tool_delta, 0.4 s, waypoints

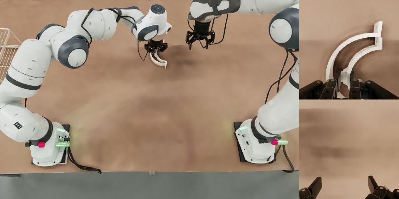R 256 984 715, 1 94 -35, 100 1 6, 88. L 22 1085 754, 0 100 0, 100 0 5, 19. Camera 1103, -1 92 39, 100 1 0

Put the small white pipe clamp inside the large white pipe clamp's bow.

R500500500499500500499 L500501500500500501481
